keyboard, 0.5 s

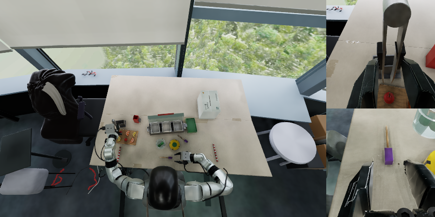R 77 1011 110, -88 47 3, 4 2 100, 37. L -328 915 312, -9 44 89, 100 0 10, 25. Camera 1050, -1 90 43, 100 1 0

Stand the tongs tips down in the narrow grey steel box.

R> x1 L> a3 f3 w48 x4
